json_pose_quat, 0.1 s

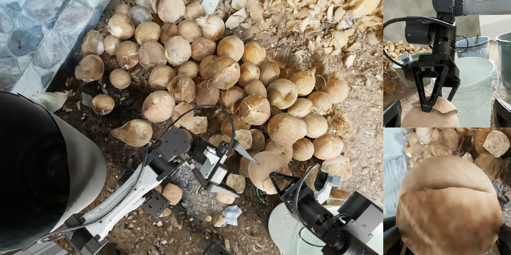R 310 -81 444, 17 72 -67, -7 -67 -74, 81. L 257 17 522, 13 -99 5, -97 -14 -21, 87. Camera 200 129 1099, 12 10 -99, 63 -78 0
{"right": {"position": [0.310, -0.081, 0.444], "rotation": [0.398, -0.913, 0.064, -0.066], "gripper": 0.081}, "left": {"position": [0.257, 0.017, 0.522], "rotation": [0.417, 0.469, -0.507, 0.591], "gripper": 0.087}}

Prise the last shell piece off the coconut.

{"right": {"position": [0.295, -0.063, 0.483], "rotation": [0.465, -0.881, 0.030, -0.084], "gripper": 0.066}, "left": {"position": [0.277, 0.018, 0.490], "rotation": [0.436, 0.519, -0.469, 0.566], "gripper": 0.086}}
